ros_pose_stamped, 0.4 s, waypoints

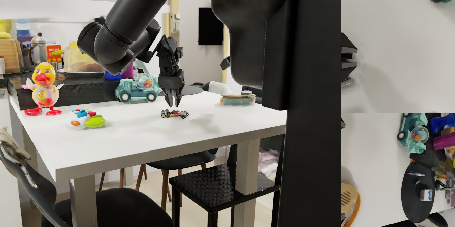R 351 -211 149, 78 17 -60, 19 -98 -3, 107. L 387 10 40, 27 -28 -92, -70 -71 1, 14. Camera -587 600 272, 84 -50 -23, -51 -86 0
right_pose: {position: {x: 0.3507, y: -0.2106, z: 0.1495}, orientation: {x: -0.891, y: -0.077, z: -0.445, w: 0.058}}
right_gripper: {position: 0.1066}
left_pose: {position: {x: 0.3865, y: 0.0097, z: 0.0400}, orientation: {x: 0.908, y: -0.371, z: 0.180, w: 0.080}}
left_gripper: {position: 0.0142}

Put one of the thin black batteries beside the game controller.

left_pose: {position: {x: 0.3950, y: 0.0058, z: 0.0182}, orientation: {x: 0.908, y: -0.373, z: 0.179, w: 0.073}}
left_gripper: {position: 0.0124}
